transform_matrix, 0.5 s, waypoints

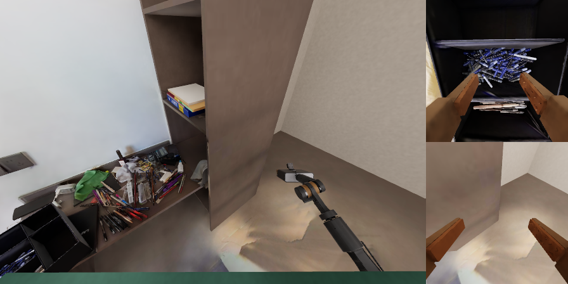R 636 -421 89, 81 0 -59, -1 -100 0, 72. L 176 760 143, 10 17 -98, 84 -54 0, 45. Base. Camera 56 2 747, 80 0 -60, 0 -100 -1
right matrix: 0.592 -0.008 0.806 0.636 -0.006 -1.000 -0.005 -0.421 0.806 -0.002 -0.592 0.089; gripper: 0.072
left matrix: 0.527 0.843 0.104 0.176 0.826 -0.538 0.168 0.760 0.198 -0.002 -0.980 0.143; gripper: 0.045
base: 0.000 0.000 0.000

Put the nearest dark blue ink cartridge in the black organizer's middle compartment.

right matrix: 0.592 -0.007 0.806 0.636 -0.007 -1.000 -0.004 -0.421 0.806 -0.003 -0.592 0.089
left matrix: 0.528 0.841 0.115 0.179 0.822 -0.541 0.181 0.764 0.214 -0.001 -0.977 0.151; gripper: 0.044
